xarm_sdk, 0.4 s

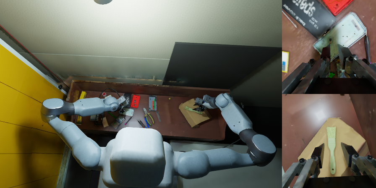R 407 -419 125, 10 33 -94, 96 -30 0, 38. L 373 161 45, 14 -16 -98, -75 -67 1, 16. Camera 35 -7 1331, 36 2 -93, 6 -100 0
right.set_servo_cartesian([407.3, -419.1, 124.5, -179.9, -20.4, 72.8])
right.set_gripper_position(316)
left.set_servo_cartesian([372.6, 161.1, 45.5, 179.5, -12.3, -48.2])
left.set_gripper_position(133)

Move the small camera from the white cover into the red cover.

right.set_servo_cartesian([407.3, -419.1, 124.5, -179.9, -20.3, 72.8])
right.set_gripper_position(321)
left.set_servo_cartesian([382.2, 159.9, 38.3, 180.0, -11.8, -48.9])
left.set_gripper_position(126)
